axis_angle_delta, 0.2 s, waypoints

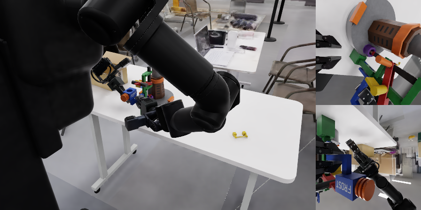R 341 20 113, 42 91 -1, 1 1 100, 14. L 394 125 56, 1 -76 -65, -82 -37 43, 20. Camera -345 -555 631, 70 48 -52, 56 -83 -1

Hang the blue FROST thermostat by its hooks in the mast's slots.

right position: 0.3 0.0 0.1; rotation: 0.83 -0.37 -0.42 0.2; gripper: 0.0
left position: 0.0 0.0 0.0; gripper: 1.9
